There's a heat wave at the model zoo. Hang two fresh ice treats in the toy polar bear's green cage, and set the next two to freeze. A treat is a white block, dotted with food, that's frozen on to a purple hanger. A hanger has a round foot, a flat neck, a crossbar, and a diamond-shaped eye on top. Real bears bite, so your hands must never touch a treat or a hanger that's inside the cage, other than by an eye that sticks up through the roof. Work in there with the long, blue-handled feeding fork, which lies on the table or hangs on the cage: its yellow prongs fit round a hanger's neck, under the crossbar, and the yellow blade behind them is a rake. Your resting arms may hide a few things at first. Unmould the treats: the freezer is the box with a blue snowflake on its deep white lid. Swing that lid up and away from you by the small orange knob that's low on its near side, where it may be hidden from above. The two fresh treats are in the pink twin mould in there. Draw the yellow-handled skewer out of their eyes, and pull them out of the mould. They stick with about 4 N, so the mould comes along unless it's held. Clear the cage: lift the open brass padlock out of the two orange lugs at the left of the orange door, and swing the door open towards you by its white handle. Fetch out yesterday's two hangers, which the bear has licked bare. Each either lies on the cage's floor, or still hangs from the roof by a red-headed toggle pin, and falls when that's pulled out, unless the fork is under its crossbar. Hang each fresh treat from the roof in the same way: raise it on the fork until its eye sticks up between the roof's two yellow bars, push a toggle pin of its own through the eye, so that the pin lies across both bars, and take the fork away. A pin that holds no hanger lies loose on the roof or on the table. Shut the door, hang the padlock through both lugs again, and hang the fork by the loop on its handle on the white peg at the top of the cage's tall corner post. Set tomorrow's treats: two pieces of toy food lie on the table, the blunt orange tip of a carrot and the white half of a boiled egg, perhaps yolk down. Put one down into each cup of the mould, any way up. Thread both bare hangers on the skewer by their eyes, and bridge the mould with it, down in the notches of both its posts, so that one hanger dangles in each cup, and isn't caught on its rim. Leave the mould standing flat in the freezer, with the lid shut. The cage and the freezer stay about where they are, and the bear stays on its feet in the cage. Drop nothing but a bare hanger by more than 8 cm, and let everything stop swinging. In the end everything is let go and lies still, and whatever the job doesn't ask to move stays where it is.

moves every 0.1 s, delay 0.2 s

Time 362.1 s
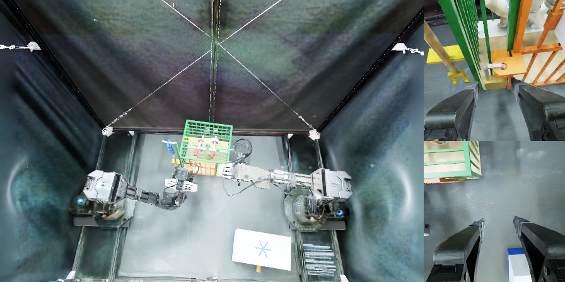C564 R530748331507595530599498485034 L472791350516550585598501481040

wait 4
L498494490
L497488480
L490479474
L484474472
L470467477
L459463481
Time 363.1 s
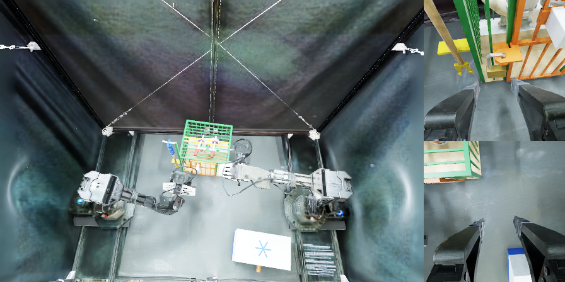C564 R530748331507595530599498485034 L470786343516550585598501481040

L471475489
L486490496
L496500500
hold
